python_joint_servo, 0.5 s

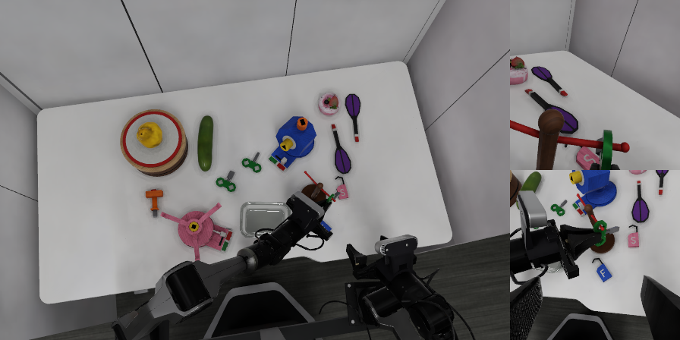R joints 19 22 -39 1 65 15, 130 -262 270, 69 24 -69, 12 -97 -22, 78. L joints -67 124 -75 -24 -23 10, 260 -214 123, 49 -78 -40, -79 -59 18, 6. Camera 65 2 1257, 27 -3 -96, -13 -99 0
right.servo_j([0.333, 0.385, -0.679, 0.020, 1.130, 0.262])
right.gripper.move(0.078)
left.servo_j([-1.176, 2.157, -1.315, -0.418, -0.410, 0.168])
left.gripper.move(0.006)

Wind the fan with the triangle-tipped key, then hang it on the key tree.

right.gripper.move(0.079)
left.servo_j([-1.171, 2.154, -1.315, -0.409, -0.410, 0.154])
left.gripper.move(0.018)
